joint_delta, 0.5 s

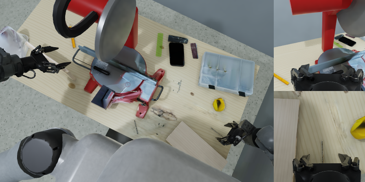R joints 60 16 -128 108 38 -24 -37, 357 -327 36, 6 23 -97, 97 -23 0, 81. L joints 134 -49 -112 -122 -52 35 50, 293 452 308, 75 -32 -58, -38 -93 3, 89. Camera 100 19 1022, 25 13 -96, 44 -90 0

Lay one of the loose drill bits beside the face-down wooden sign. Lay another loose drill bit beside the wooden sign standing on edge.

R510501491499485498484501 L501504502501501498501500
